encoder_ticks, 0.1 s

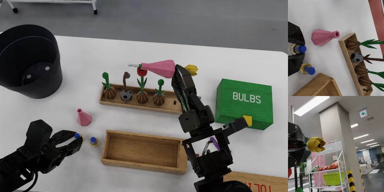R joints 8 -17 18 -111 -113 4 9, 512 -78 253, 89 41 21, 10 26 -96, 8. L joints 24 55 -8 -129 45 37 7, 363 214 37, 61 -35 -71, -50 -87 0, 18. Camera 151 -25 831, 43 4 -90, 10 -100 0
2141,1850,2248,788,757,2098,2151,8,2326,2672,1957,575,2557,2469,2131,18

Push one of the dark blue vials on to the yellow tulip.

2141,1850,2248,788,757,2098,2151,4,2334,2678,1982,548,2588,2493,2149,0
